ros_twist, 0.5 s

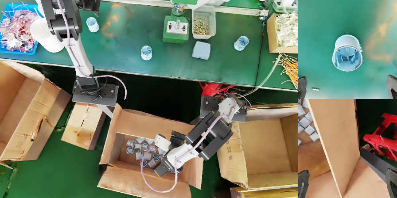R -187 -101 634, 42 -4 -91, 88 -22 42, 90. L 353 389 835, -2 0 -100, 0 -100 0, 90. Camera -252 17 1702, 24 3 -97, 13 -99 0

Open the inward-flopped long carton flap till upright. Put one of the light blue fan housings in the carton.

right_twist: {linear: {x: -0.008, y: 0.003, z: -0.040}, angular: {x: -0.06, y: -0.01, z: 0.11}}
right_gripper: {position: 0.090}
left_twist: {linear: {x: 0.000, y: 0.000, z: 0.000}, angular: {x: 0.00, y: 0.00, z: 0.00}}
left_gripper: {position: 0.090}
